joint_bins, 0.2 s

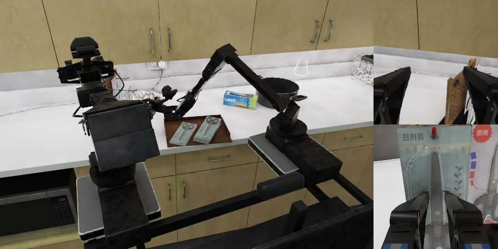R joints 35 57 -1 156 64 -166, 495 136 185, 56 83 10, 83 -56 -1, 19. L joints 4 -55 68 0 -16 1, 294 311 466, 100 7 5, 7 -100 -1, 65. Camera -591 313 747, 79 -32 -53, -37 -93 0

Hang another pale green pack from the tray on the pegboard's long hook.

130 132 118 129 122 130 51 128 128 128 128 128 128 255
